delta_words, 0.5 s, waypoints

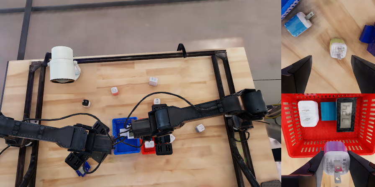R 79 840 133, 2 100 1, -7 -1 100, 29. L -200 853 77, -4 100 -1, -59 -3 -81, 50. Camera 942, 0 94 33, 100 0 0

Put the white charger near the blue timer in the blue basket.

R left 13 up 2 near 22 ccw 1 close 29 L left 12 down 7 near 5 cw 4 tipright 1 close 1
